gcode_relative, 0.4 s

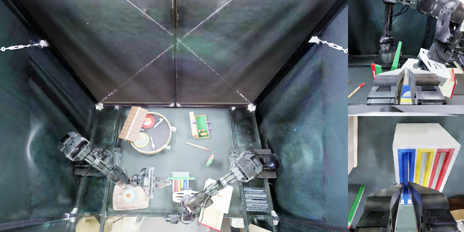R -176 -64 143, 32 3 -95, -1 100 2, 5. L -146 28 260, 2 -100 -9, -100 -2 0, 0. Camera -221 -1 1245, 42 1 -91, 1 -100 0

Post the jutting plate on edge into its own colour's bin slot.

T1 G91 G1 X0.4 Y-0.1 Z-10.1 A-0.4 B0.0 C0.1 S15.9
